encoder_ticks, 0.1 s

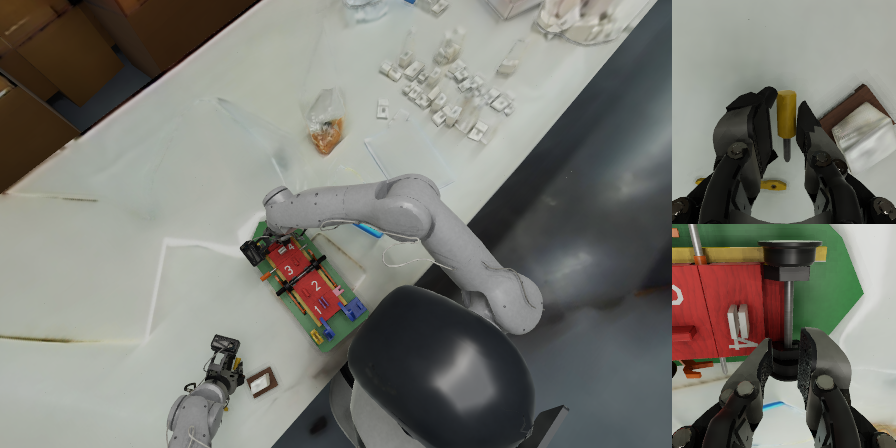R joints 35 -92 -62 -67 21 -33 30, 537 -43 131, 17 19 -97, 98 -13 14, 19. L joints -48 -26 72 -111 14 -20 -23, 366 297 81, 20 -33 -92, -87 -49 -1, 13. Camera 209 44 1186, 20 -22 -95, -74 -68 0
2450,1001,1338,1290,2284,1675,2384,19,1506,1755,2867,786,2208,1817,1782,13

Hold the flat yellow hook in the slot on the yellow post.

2450,1001,1338,1290,2284,1675,2384,20,1617,1710,2843,859,2176,1872,1839,0
